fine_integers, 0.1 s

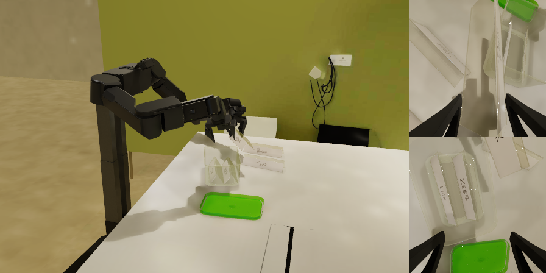R 504 -99 202, 19 30 -94, 96 16 24, 83. L 487 158 129, 31 -64 -70, -76 -61 22, 56. Camera 992 -1666 807, -32 88 -34, 94 34 0
50368,-9929,20177,-19292,-23638,-5499,8331,48716,15816,12935,23022,-9876,7919,5585

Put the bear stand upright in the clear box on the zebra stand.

50369,-9926,20187,-19290,-23640,-5501,8368,49287,13103,14087,22296,-11206,7789,1487
